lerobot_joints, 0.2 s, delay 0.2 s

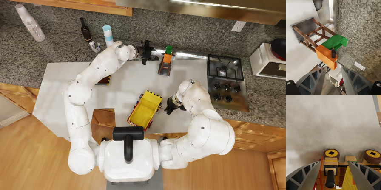R joints -88 77 75 -126 -80 -6 -49, 313 -222 142, 14 23 -96, -88 47 -1, 49. L joints -36 -82 39 -60 113 7 31, 626 -159 293, 47 -71 -52, 62 -15 77, 25. Camera -117 -39 1085, 48 -3 -88, -3 -100 2
{"right_j1.pos": -88.3, "right_j2.pos": 77.3, "right_j3.pos": 74.6, "right_j4.pos": -125.8, "right_j5.pos": -79.6, "right_j6.pos": -6.0, "right_j7.pos": -48.8, "right_grip.pos": 56, "left_j1.pos": -35.9, "left_j2.pos": -81.6, "left_j3.pos": 39.0, "left_j4.pos": -59.8, "left_j5.pos": 112.9, "left_j6.pos": 7.2, "left_j7.pos": 31.5, "left_grip.pos": 29}

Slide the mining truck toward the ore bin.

{"right_j1.pos": -90.5, "right_j2.pos": 77.6, "right_j3.pos": 77.1, "right_j4.pos": -124.3, "right_j5.pos": -77.0, "right_j6.pos": -7.5, "right_j7.pos": -48.1, "right_grip.pos": 58, "left_j1.pos": -35.9, "left_j2.pos": -81.6, "left_j3.pos": 39.0, "left_j4.pos": -59.8, "left_j5.pos": 113.0, "left_j6.pos": 7.2, "left_j7.pos": 31.5, "left_grip.pos": 30}
